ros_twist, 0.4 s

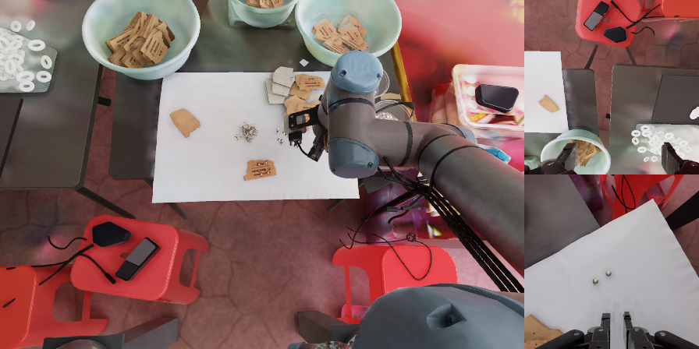R 487 -223 51, 1 0 -100, -86 52 0, 15. L 374 373 418, 45 2 -89, -2 100 1, 87. Camera 178 -44 768, 32 -5 -95, -3 -100 4

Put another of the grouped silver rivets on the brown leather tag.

right_twist: {linear: {x: -0.002, y: -0.004, z: -0.002}, angular: {x: 0.00, y: -0.01, z: -0.02}}
right_gripper: {position: 0.015}
left_twist: {linear: {x: 0.000, y: 0.000, z: 0.000}, angular: {x: 0.00, y: 0.00, z: 0.00}}
left_gripper: {position: 0.087}
